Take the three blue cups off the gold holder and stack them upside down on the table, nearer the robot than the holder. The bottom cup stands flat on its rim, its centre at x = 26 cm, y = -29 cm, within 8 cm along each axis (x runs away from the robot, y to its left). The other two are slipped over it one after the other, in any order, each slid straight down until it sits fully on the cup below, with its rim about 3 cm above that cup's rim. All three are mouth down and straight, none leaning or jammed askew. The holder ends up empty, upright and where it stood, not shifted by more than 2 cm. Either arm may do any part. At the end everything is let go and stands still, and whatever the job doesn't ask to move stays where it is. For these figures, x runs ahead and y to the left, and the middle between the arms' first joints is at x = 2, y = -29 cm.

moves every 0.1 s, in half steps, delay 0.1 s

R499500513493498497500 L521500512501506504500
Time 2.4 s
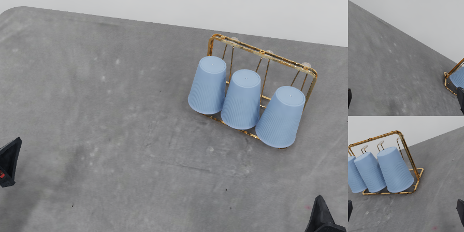C549 R564617305507521598591539485099 L431619334533519592582447482100

R498498527489496496500 L542498524502514510500
R494488538488494492500 L555492535505518513500
R493482542488494490500 L560484540509518514500
R494484540488494490500 L562478540511518514500
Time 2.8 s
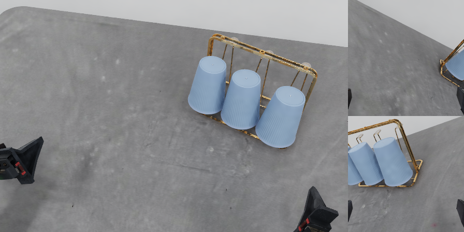C549 R563618311504531595592535484099 L441622339542525587584452473100

R499486541488494490495 L562476542511520514495
R497488544486494491495 L562480542511520514495
R494488546484494491500 L566482541509522514500
R496490529490496494500 L542484526508514508500
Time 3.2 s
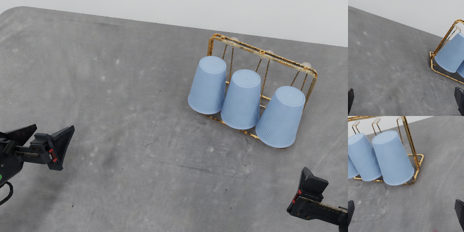C549 R562617319502542591595529485095 L453620346551526582583461461095

R498494529490496492500 L544488525508516508500
R498496537484494491500 L556492533505520513500
R497494544481494490500 L570490538505524515500
R498496527488496492500 L544492523506514509500
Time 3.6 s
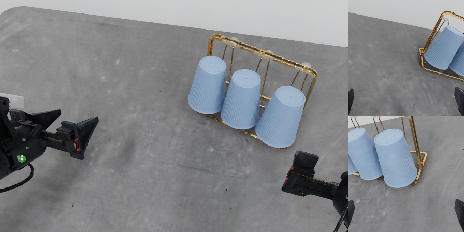C549 R561616326501551586596523486095 L464619353559529576580469449095

R497500525486496493494 L544498523504514509495
R497498535482496492494 L556496533505518513495
R497496544479494490500 L567494537503524516500
R500500527486496493500 L542498522503516512500
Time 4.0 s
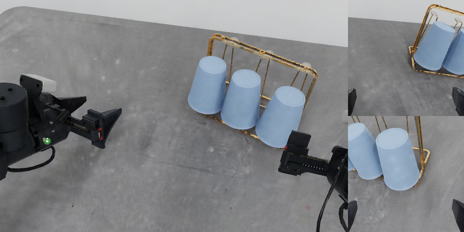C549 R560615332500559581598518487089 L473618358564531570577475441091

R497502525486496493500 L544504521503516512500
R495500536482494492500 L556506531501520514500
R497498544479494490500 L567502535501524516500
R499502525486496493500 L543504519501516512500
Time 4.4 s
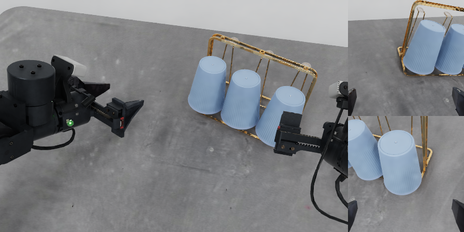C549 R559614339500567575599512489089 L483617364569535563571481432091

R499504523486496493495 L543508519501516512495
R497500533482496492495 L555508529501520516495
R495500544479494490500 L567506535502524518500
R499504525486496493500 L541508520501516512500
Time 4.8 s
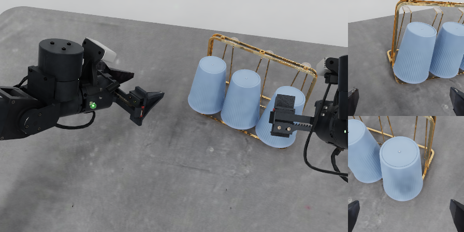C549 R558614346500574567599507492085 L494617370573541554563488424086

R500506518486496493500 L541510520501516512500
R499502523486496493500 L551508526501518514500
R497502525487496495500 L553508525501518514500
R499506516489498494500 L538512516499514513500
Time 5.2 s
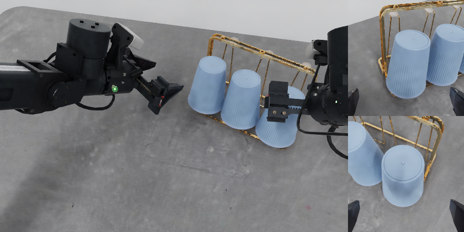C549 R558614350501578562600504494085 L502616374575545549557493418086

R501506512491498496500 L530514514498512511500
R501504512491498496500 L527512512500512508500
R500504510493498495500 L525512511499510506500
R500506508493500497500 L520512508499508506500
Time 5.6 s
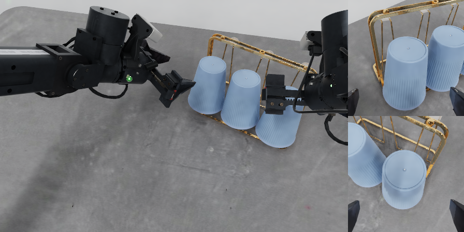C549 R558614352501581559600502495085 L507617377576548544552496415086

R499506506495500497500 L518510506499508506500
R501504506 L511510504499506504500
R501504506495500497500 L511512504497506503500
R502504508 L513512505497506505500
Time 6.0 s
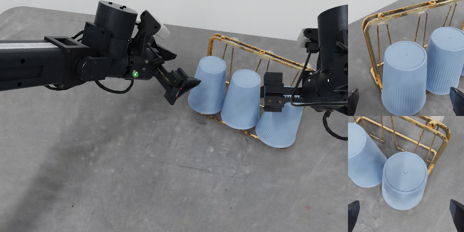C549 R558613353502582557600501495085 L509617378576550541549497413086

R501506506 L513510505499504504500
R501504504495498497500 L511510504
R501504506 L509512504498504502500
R501506504 L505512505
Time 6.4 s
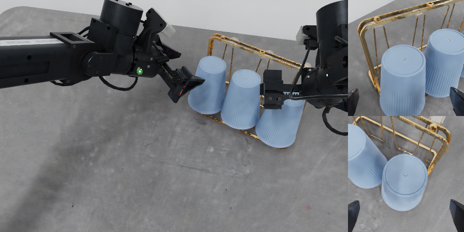C549 R558613354502583556600500496085 L511617379576550540548498412086

R500506502 L502512502
R500504502 L500510502
R500504502 L500510502
R500504502 L500510502
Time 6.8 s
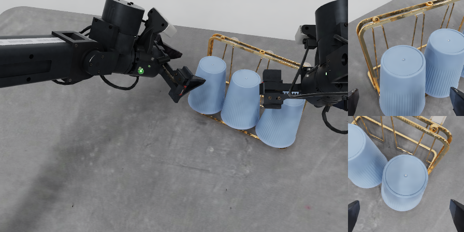C549 R558614354502583555600500496085 L511617379576551540547498412086

L500508502
L500504502
hold
hold
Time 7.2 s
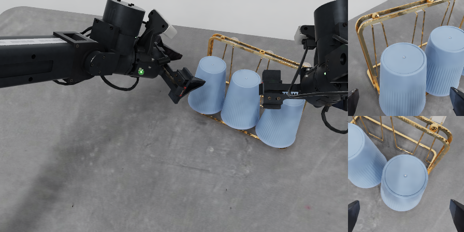C549 R558614354503584555600500496085 L511618379576551539547497412086

hold
R501516512500498500493 L516510507500498500492
R501532524500496500493 L530520516500496500492
R502548536500498502495 L544530523
R501554541 L549532526
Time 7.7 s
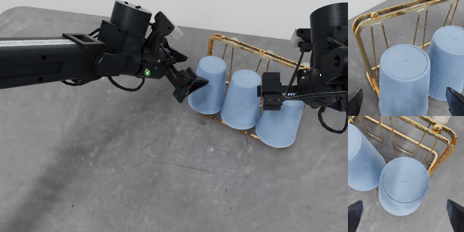C549 R558619358503584554600499497078 L516622382576552539547498412078

R499546535 L540526524
R500536529 L531520520
R500522520 L521510514
R499516515 L514506509
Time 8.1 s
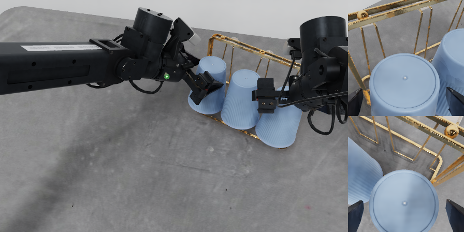C549 R558627363503584554600499497078 L523626385576552539547498412078

R500510508 L510504506
R499506506 L507504505
R499504504502498502470 L505502503500496500471
R498502502502498502470 L500500502500496500471
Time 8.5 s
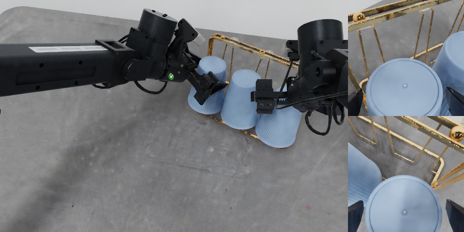C549 R558628364503584555600499497065 L524627386576551540547498412065

R500502500500498502483 L500500502500498500484
R500502498500500502485 L500500502500498500485
R500502498500500500485 L500500502500498500485
R500504498498500500485
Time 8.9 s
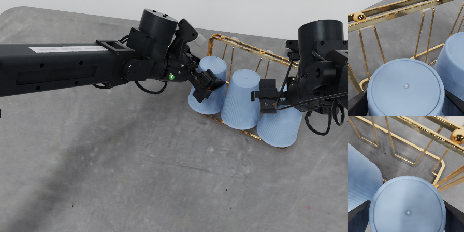C549 R558628365502583556600499497064 L524627386576552540548498412065

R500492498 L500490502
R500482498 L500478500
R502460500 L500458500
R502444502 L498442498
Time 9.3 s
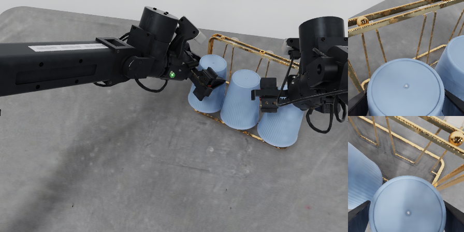C549 R558626364502584554600499497064 L524625386575553540548498413065

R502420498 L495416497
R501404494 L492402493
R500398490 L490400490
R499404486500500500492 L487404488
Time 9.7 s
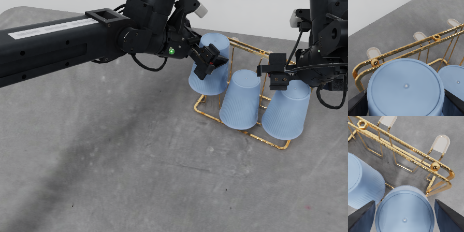C549 R558608365502583555600499497050 L523607386576551541548498413065

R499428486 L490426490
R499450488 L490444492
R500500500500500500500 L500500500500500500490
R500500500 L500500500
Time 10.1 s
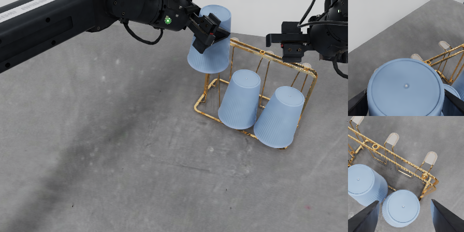C549 R558598363502583556600499497048 L522596385576550541548499413065

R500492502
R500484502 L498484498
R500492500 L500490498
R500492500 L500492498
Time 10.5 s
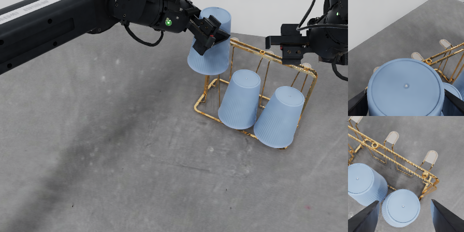C549 R558598363502583556600499497048 L523597386576551541549498413065

R500494500 L500492498
R500496500 L500492498
L498492500
L500496500
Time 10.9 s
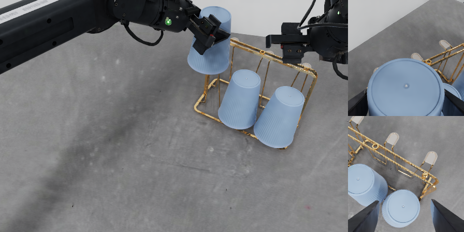C549 R558598363502583556600499497048 L522597385576551541549498413065

hold
hold
R499522494498500500509 L498494498
R497546486498500500509 L495490497
R496564482498500500523 L495490497
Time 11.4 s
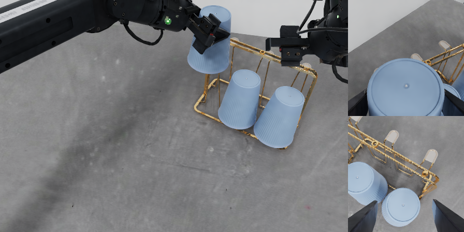C549 R559602361502584555600499497056 L522596385576551541549498413065

R495568485500500500519 L498496498
R495564487502500500510
R496564501502500500508
R497566515502500502507
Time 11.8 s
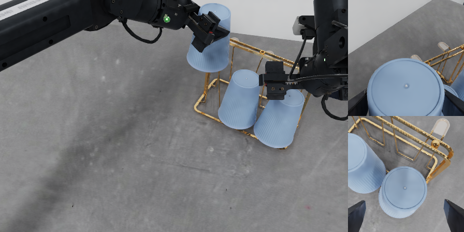C549 R558615358502584554600499498077 L522595385576551541549499413065

R498548517
R499546523
R501546531
R502542526
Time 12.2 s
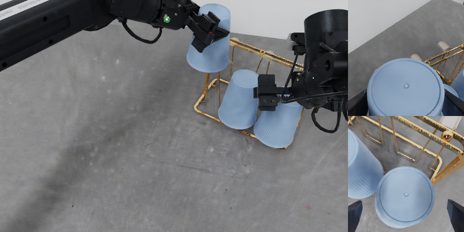C549 R558624362502583555600499498080 L522595385576551541549498413065

R501532516
R500518510
R499514506
R500512502498502500468
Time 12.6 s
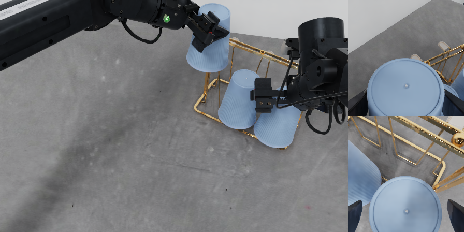C549 R558627364502583555600499498080 L522595385576551541549498413065

R500510502498502500468
R500510502498500500480
R500510500498500500486
R500510500498500498486
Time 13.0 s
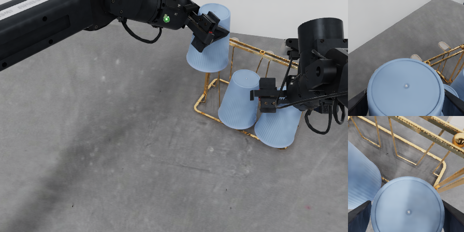C549 R558627365501583555600500498063 L522595385576551541549498413065

R500510500498500498486
R500498498
R501488496
R501466496
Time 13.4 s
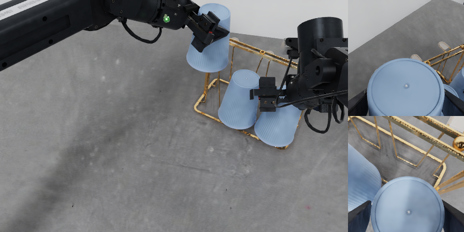C549 R558626364501584554600500498063 L522595385576551541549498413065

R502444500
R502428498
R501420494
R500428492
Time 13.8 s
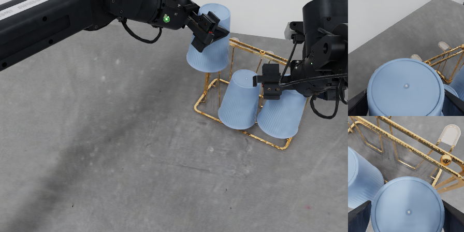C549 R558616365501584554600500498063 L522595385576551541549498413065

R500436490
R500444490
R500448492
R501458494
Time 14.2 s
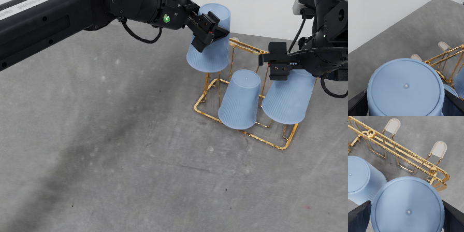C549 R558605364501584554600500498063 L522595385576551541548498413065

R499470496
R499476496
R499480496
R500478498
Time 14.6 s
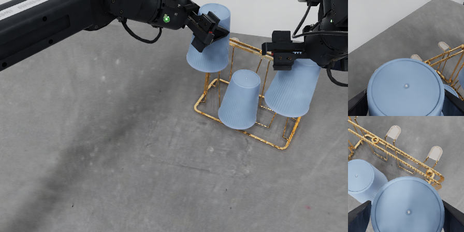C549 R558601363501584554600500498063 L522595385576551541548498413065

R500478498
R500480498
R500478498
R500484498
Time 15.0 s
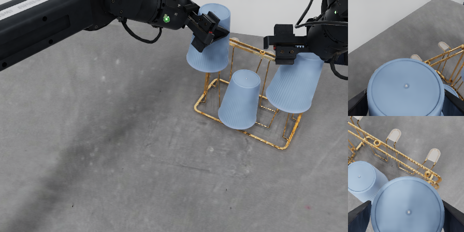C549 R558598363501584554600500498063 L522595385576551541548498413065

R500490498
R500494500
R500494500
R500494500
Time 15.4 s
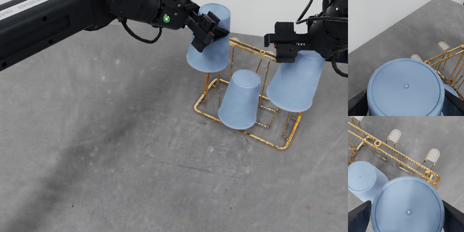C549 R558598363501584554600500498063 L522595385576551541548498413065

R500494500
R500494502
R500494502
R500494500
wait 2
L491500477500498500490
L484500454500496500490
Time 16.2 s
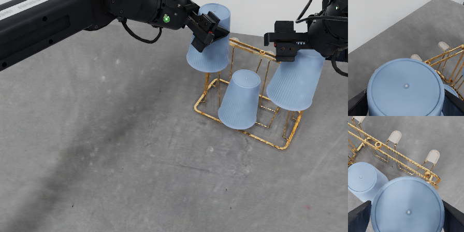C549 R558597363502584554600500498063 L521596384576551541549498413065

L479494439502494498490
L479492433503492497490
L479494433503492497490
L476494438503490497490
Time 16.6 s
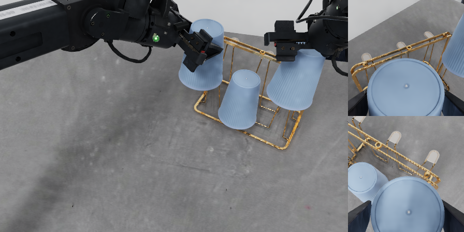C549 R558597363502584554600499498063 L517595370575551543551498414065

L474496436503490497490
L473496434503490497490
L483496461504494499490
L483496461504492499490
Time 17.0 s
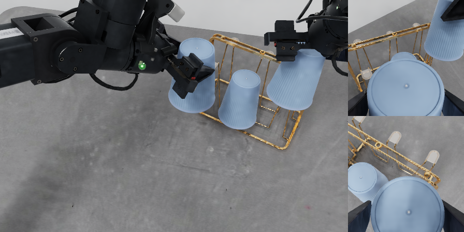C549 R558597363502584554600499498063 L513594357574549546554498416065

L476500448502490500490
L475498432502492498490
L484494456502494498490
L481498461502492498490
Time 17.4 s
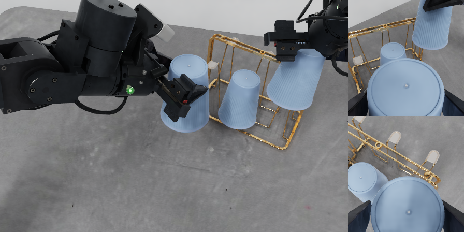C549 R558597363502584554600499498063 L509594346573549548556498417065

L474502446502490500490
L473498432502490500490
L481496459502492500490
L477508462502490500490
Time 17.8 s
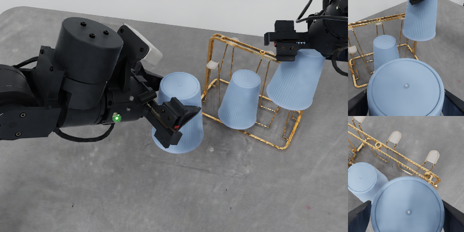C549 R558597363502584554600499498063 L505593336572548551559498419065

L472518447502490500490
L471514435502490498490
L480504463502490498490
L482522475502490498490
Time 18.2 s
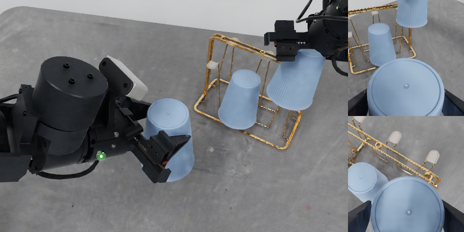C549 R558597363502584554600499498063 L501597324569547554563498422065

L481548467502492500490
L479558460502494500490
L487530478503494497490
L493532495503494497490
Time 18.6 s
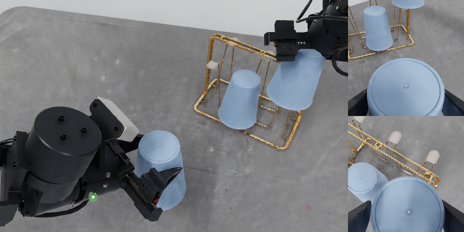C549 R558597363502584554600499498063 L498607318568548555564498423065

L496552501503494497490
L493572497
L496542501
L499536504503496495490
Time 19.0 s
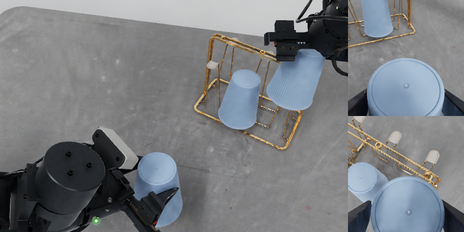C549 R558597363502584554600499498063 L497618317567549556564499423065

L499552504503496495490
L497570503
R482502483 L499558504
R464500465 L499550506503498495490
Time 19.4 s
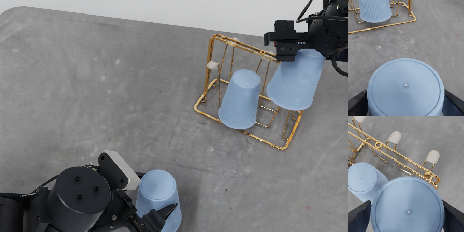C549 R557597362502584554600499498063 L498630317567549556564499423065

R449496454 L497532507503498495490
R449496452 L499514504
R449498452 L500506502
R449500452 L498508502
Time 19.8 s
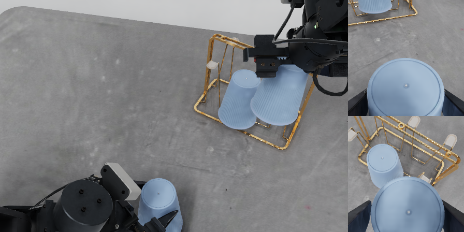C549 R545597351501584554600499500063 L498635317568547556565497424065

R447498452 L496506501
R447498452 L496504501
R467500468 L496504501
R467502468500492498490 L496502501502498500521
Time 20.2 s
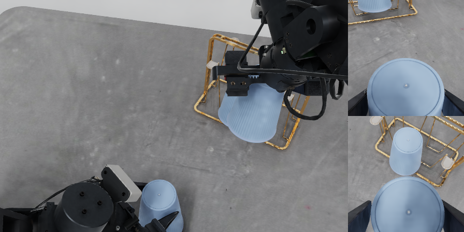C549 R535596343500583555600499500063 L498636317568547556565497424065

R457502462501480496490 L496500501502498500521
R446498460503474497490 L494502501502498502514
R443496463505474497490 L481496490
R439498462505472497490 L469486480
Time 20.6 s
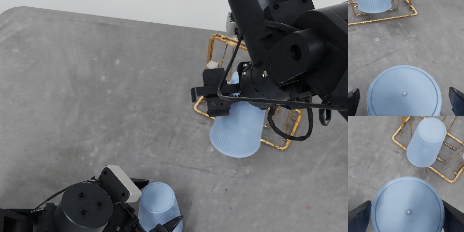C549 R524597335493583556599497517063 L496634316568546557565498424084

R443498465505474495490 L467484479
R446498467505476495490 L455480479497496505500
R445498465505474495490 L440476476495496507500
R443500465503474495490 L433474476495494507500
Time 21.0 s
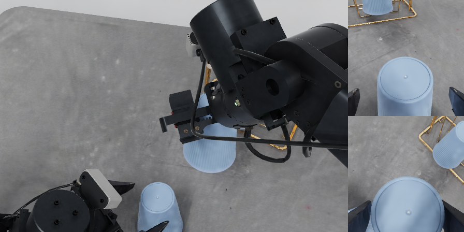C549 R513597328485581556594494534063 L488627311568546557565497424084

R446508469503480497490 L429482495491492514500
R450516468503486497490 L426484516487488517500
R452520469503488497490 L427482522483488518500
R468510482502494500490 L449492511487494515500
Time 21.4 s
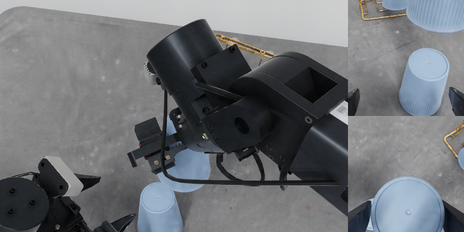C549 R504599322480581555589491545063 L477623314561554558570497429084

R477512489 L451490511487494515500
R479518490 L440482517487492515500
R476524485 L431474523485490516500
R484516491 L451488511488494513500
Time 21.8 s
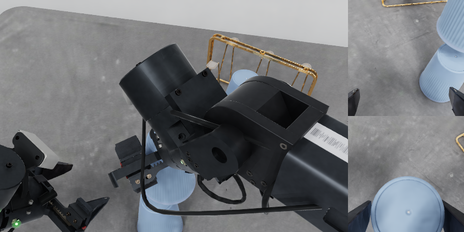C549 R499602319479581555588491546063 L466619318552563557576496435084

R489512498 L455490508488496513500
R494510499 L452484513488496513500
R494510499 L452480515490496510500
R496508499 L459486509492498510500
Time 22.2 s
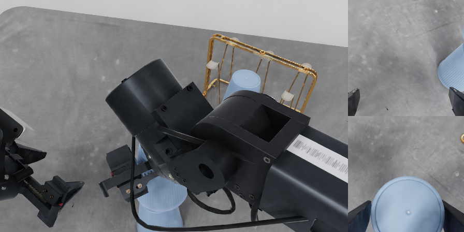C549 R497604318479581555589492545063 L457616321545570555579497439084

R498506500 L470490502493498508500
R498504500 L476490503495498505500
R498504500 L480492502495500505500
R498504500 L482492504495500505500
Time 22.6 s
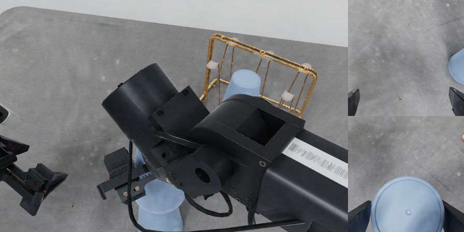C549 R497604317479581556589492545063 L452614322541575553581498441084

R500504502 L486494501
R500506502 L486494501497500503500
R500504500 L486492501497500503500
R498504500 L486492503497500503500
